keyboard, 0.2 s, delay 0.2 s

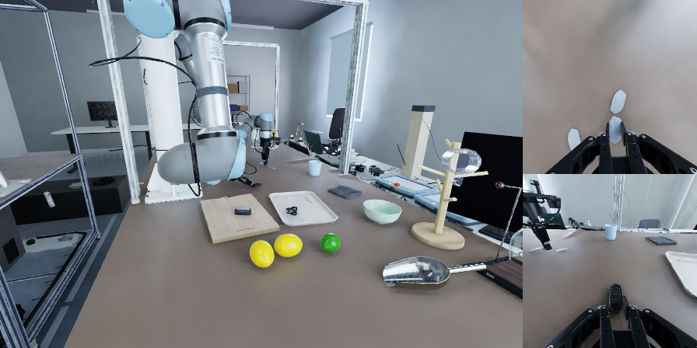R -47 448 1228, 73 57 37, 45 1 -89, 29. L 28 430 1588, 0 100 1, -25 1 -97, 25. Camera 464, 0 31 95, 100 0 0

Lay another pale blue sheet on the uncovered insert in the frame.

R> x29 L> a8 r2 s58 q8 x24
